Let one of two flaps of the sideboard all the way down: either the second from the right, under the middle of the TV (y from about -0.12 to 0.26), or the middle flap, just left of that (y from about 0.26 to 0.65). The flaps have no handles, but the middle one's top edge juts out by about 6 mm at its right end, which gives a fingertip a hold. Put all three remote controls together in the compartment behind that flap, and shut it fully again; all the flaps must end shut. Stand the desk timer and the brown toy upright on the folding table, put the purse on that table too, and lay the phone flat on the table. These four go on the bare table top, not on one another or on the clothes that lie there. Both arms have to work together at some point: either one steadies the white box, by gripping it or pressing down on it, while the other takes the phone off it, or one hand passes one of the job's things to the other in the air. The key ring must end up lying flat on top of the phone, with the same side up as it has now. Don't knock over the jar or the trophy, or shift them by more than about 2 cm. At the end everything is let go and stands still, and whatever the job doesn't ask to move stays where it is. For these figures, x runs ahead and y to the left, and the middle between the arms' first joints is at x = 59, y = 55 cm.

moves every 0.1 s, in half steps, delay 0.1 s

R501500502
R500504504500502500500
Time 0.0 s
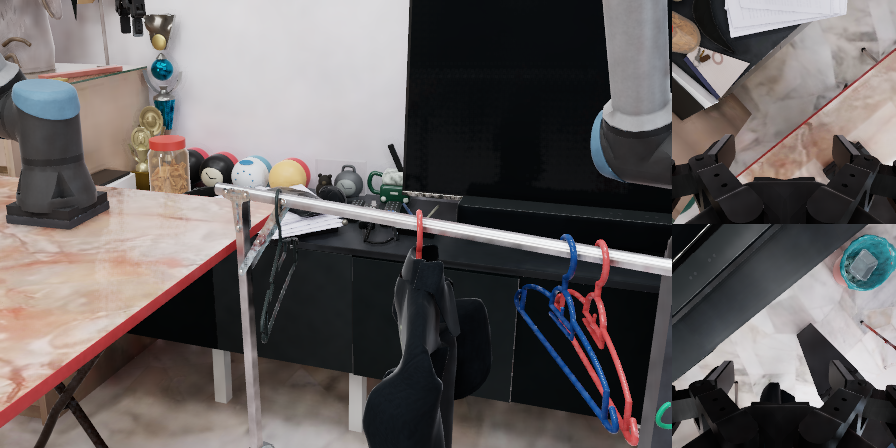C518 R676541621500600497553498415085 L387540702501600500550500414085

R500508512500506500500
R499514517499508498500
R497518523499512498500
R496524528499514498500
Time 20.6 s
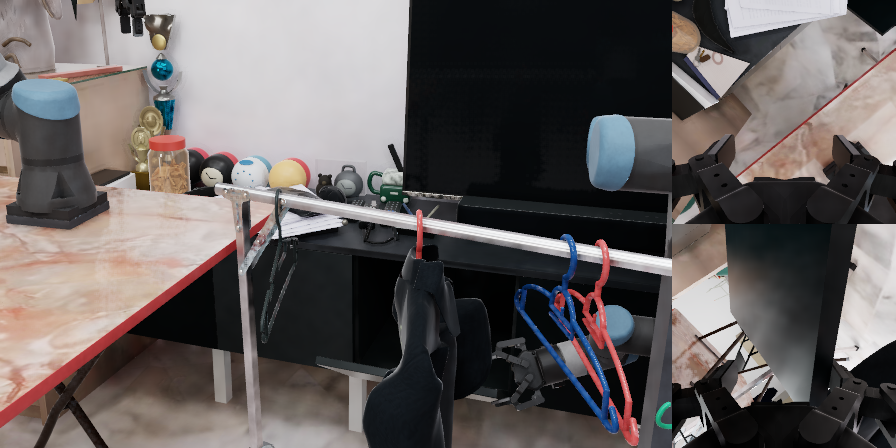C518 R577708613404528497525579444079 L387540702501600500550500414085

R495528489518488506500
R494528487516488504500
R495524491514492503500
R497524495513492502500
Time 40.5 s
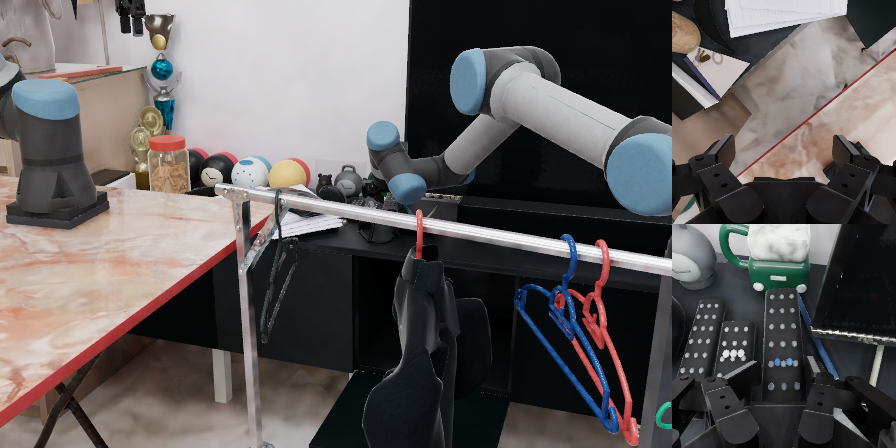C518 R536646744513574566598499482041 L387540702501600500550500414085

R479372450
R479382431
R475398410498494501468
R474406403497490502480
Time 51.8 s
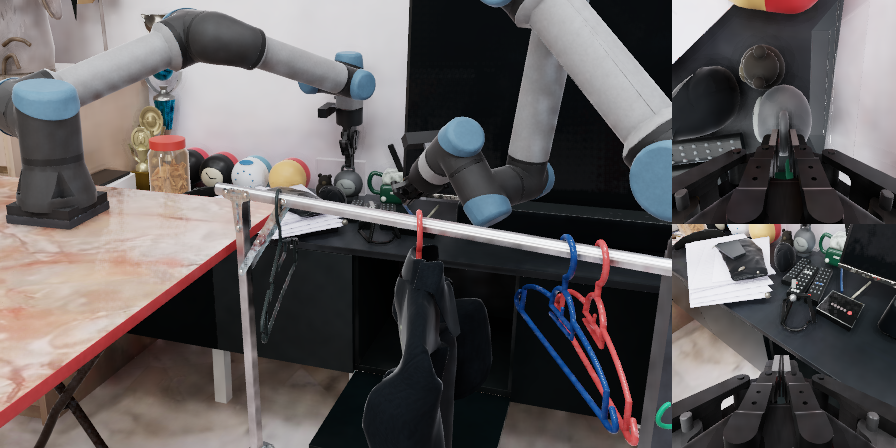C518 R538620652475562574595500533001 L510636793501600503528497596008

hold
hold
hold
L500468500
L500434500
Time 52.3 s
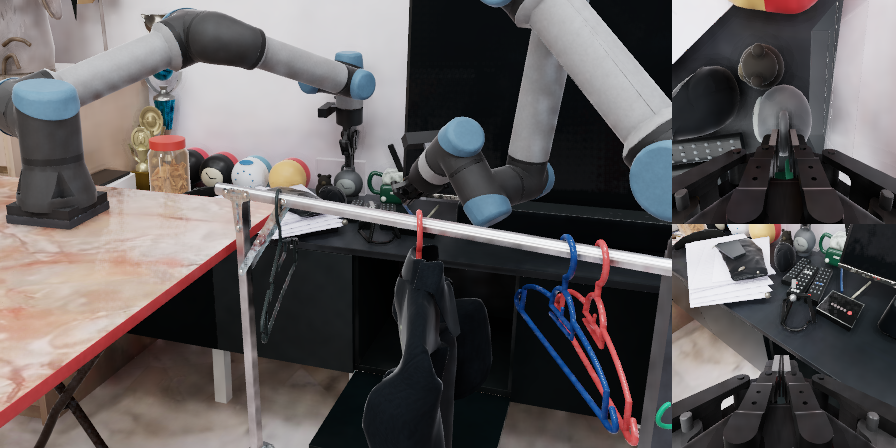C518 R538620652475562574595500533001 L510635793501600503528497596008

L495400489
L492390479
L486392457
L483398445
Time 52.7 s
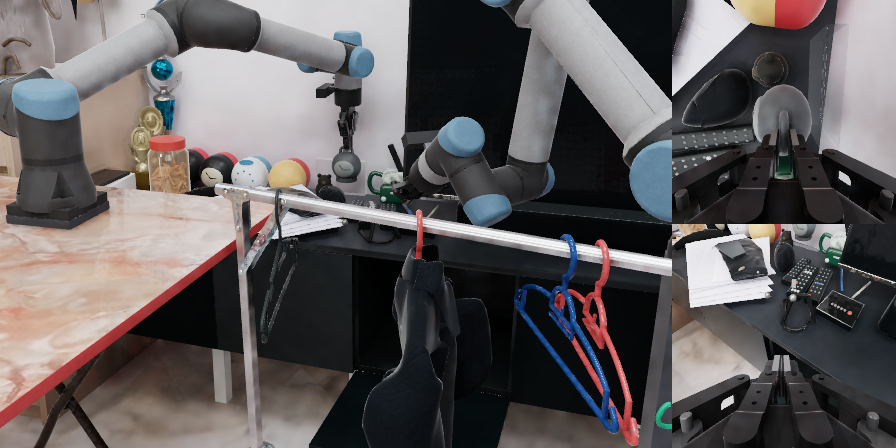C518 R538620652475562574595500533001 L508618790501600503528497596008

L478402434
L479402435
L480404433
L481404434
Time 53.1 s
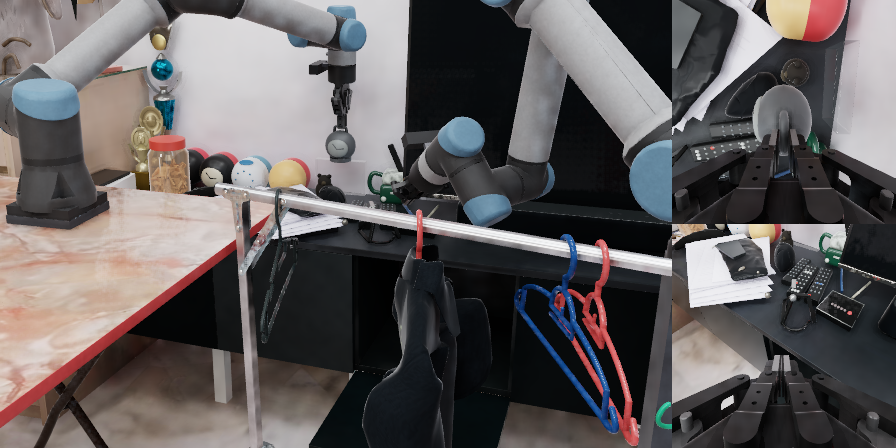C518 R538620652475562574595500533001 L503601778501600503528497596008

L482406436
L481412439
L489444460
L496474482
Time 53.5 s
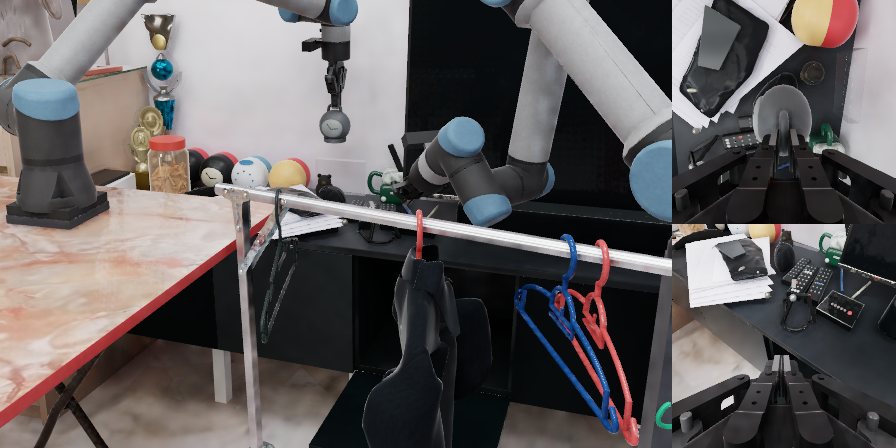C518 R538620652475562574595500533001 L500586768501600503528497596008

L503496498
L502496499
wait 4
L507496489
L521486457
L539470411500502500492
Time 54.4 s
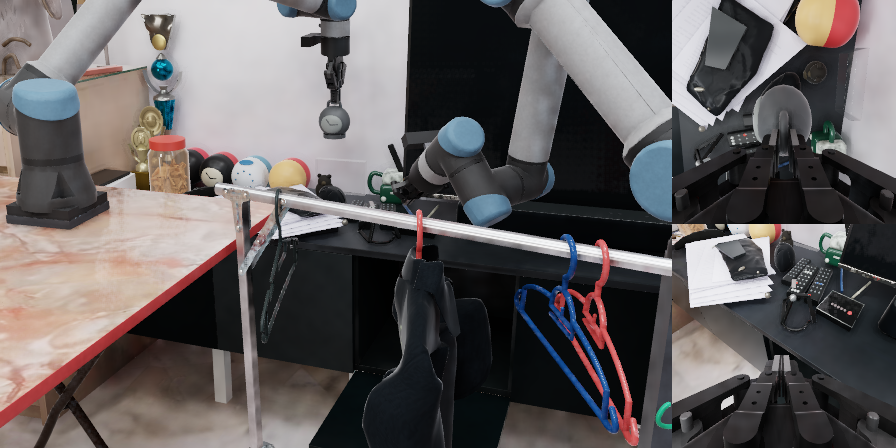C518 R538620652475562574595500533001 L501585765501600503528497596008

L553456360500504500492
L560446314500508500492
L557438271500508500492
L544434237500510500492
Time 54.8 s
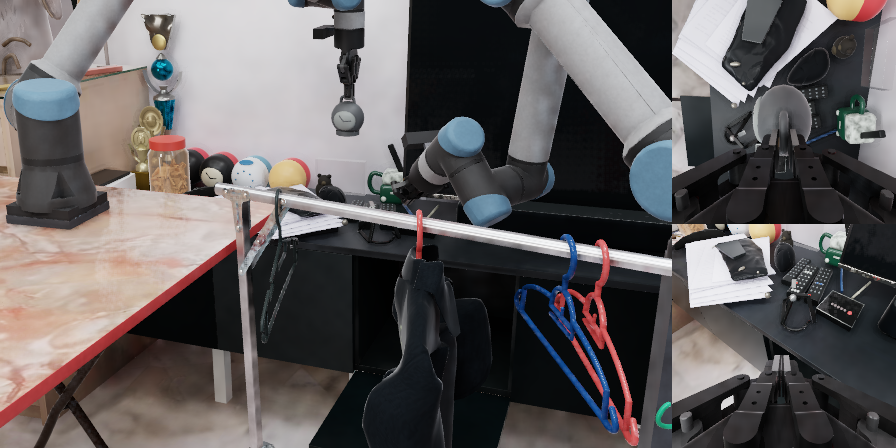C518 R538620652475562574595500533001 L511576734501600503532497595008

L519434212500510500492
L488438196500510500492
L454446191500510500492
L460468304500506500492
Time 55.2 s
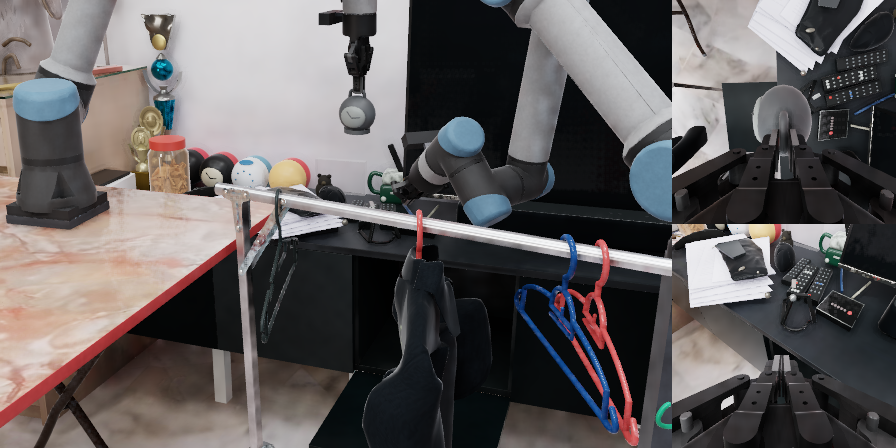C518 R538620652475562574595500533001 L511565679501600503538497592008

L436478314499508498492
L405486298500510500492
L351488237500514500492
L330500271500512500492
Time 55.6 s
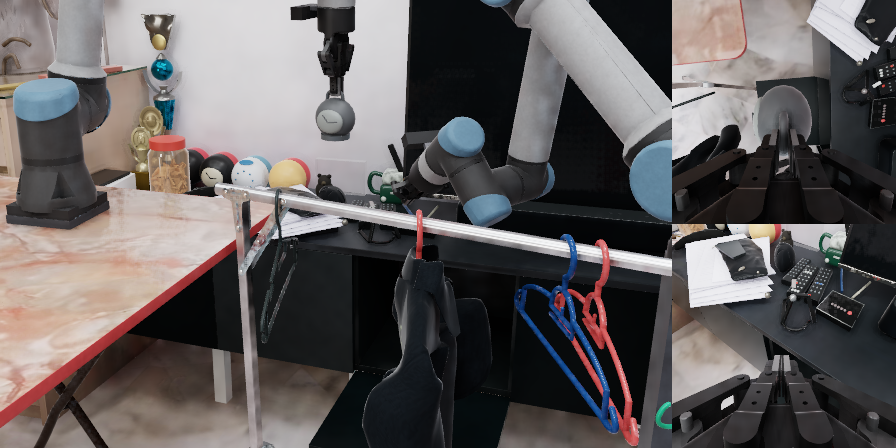C518 R538620652475562574595500533001 L494561640501600503544497590008

L315518308499512498492
L311534348500512500492
L314548384500512500492
L325558417500510500492
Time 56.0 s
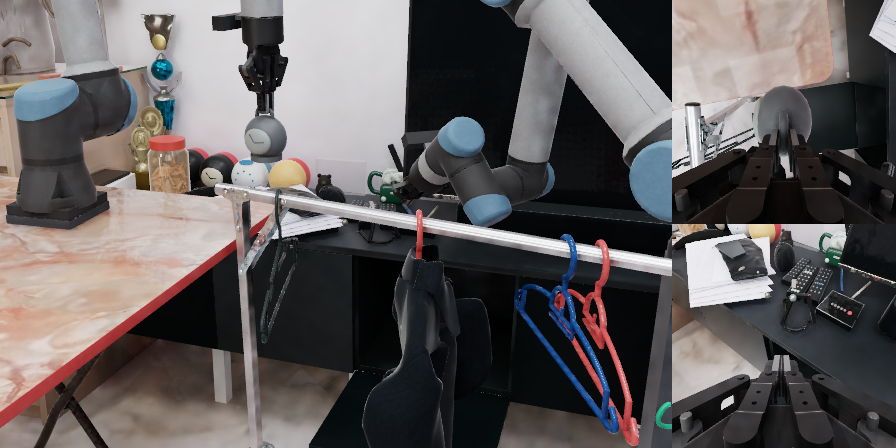C518 R538620652475562574595500533001 L460566609501600503551497586008

L342566444500510500492
L363570467500510500492
L384568482500510500492
L404564493500508500492
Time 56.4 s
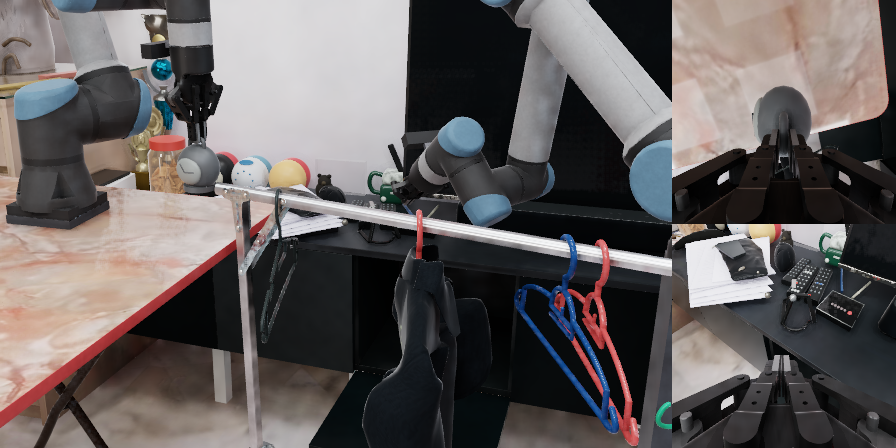C518 R538620652475562574595500533001 L433578602501600503557497582008

L426554498
L449544501500504500492
L471528502
L487514501
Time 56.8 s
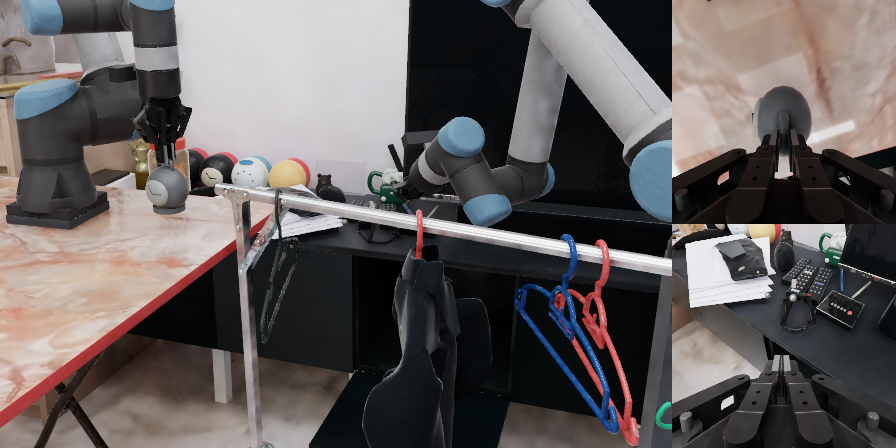C518 R538620652475562574595500533001 L422587602502600503559497581008

L496504500
hold
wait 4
L498504489
L494508478
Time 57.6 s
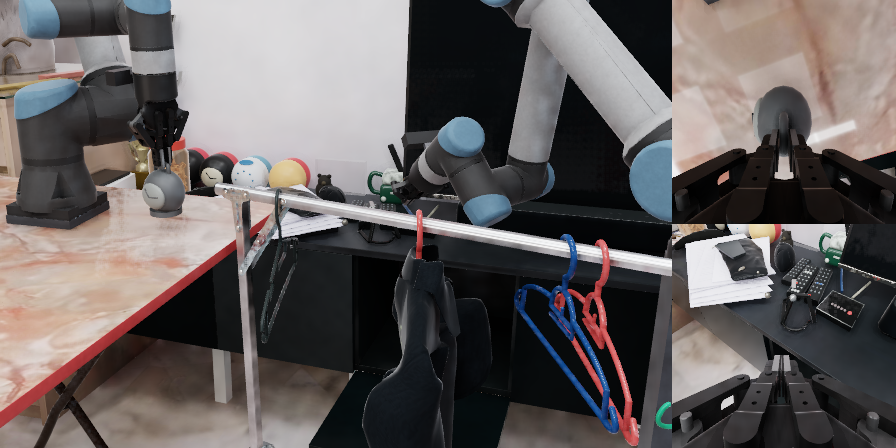C518 R538620652475562574595500533001 L422587601502600503559497581008

L491510470
L488510470
L492506479
L492506479
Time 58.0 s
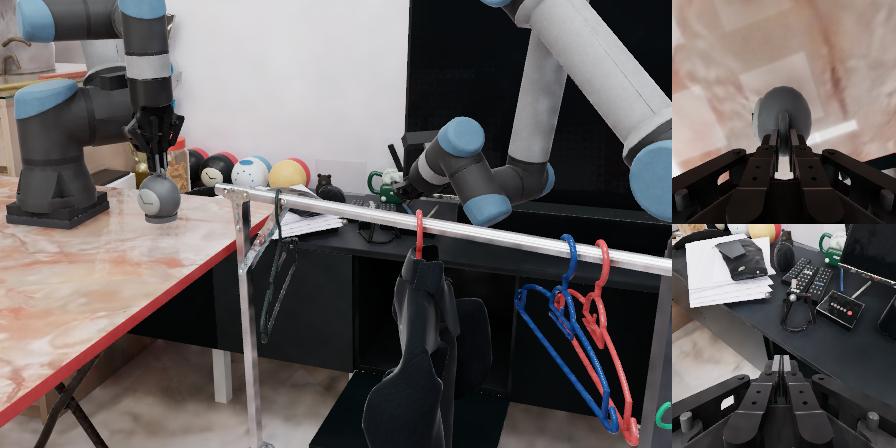C518 R538620652475562574595500533001 L420589596502600503559497581008

L493508476
L490510469
L491510470
L492506479
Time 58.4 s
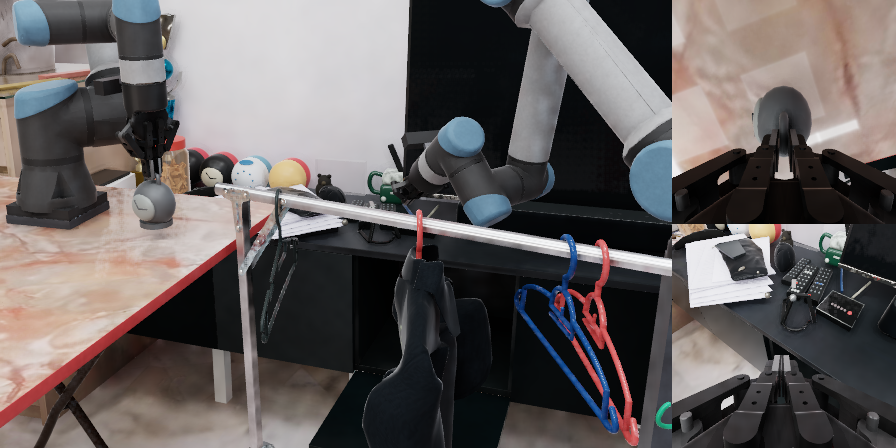C518 R538620652475562574595500533001 L418590591502600503559497581008

L496516486
L497524490
L499522494
L499510498
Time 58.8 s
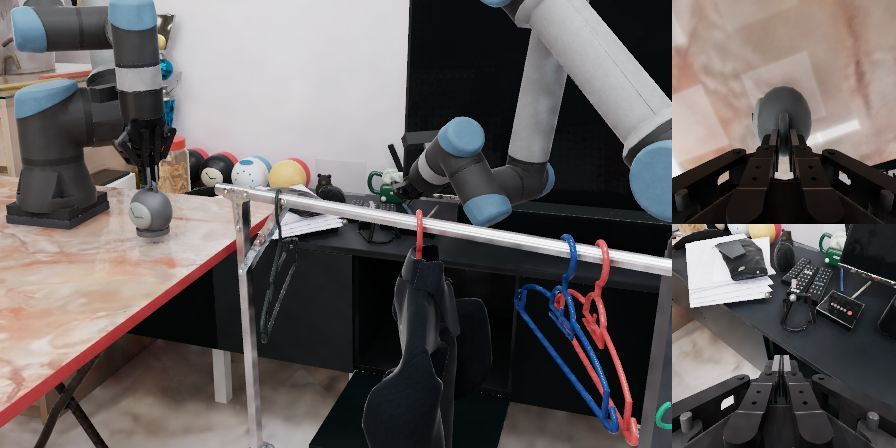C518 R538620652475562574595500533001 L418593589502600503559497581008

L500502500500500500532
L500500500500500500532
L500500500500500500532
L500500500500500500521
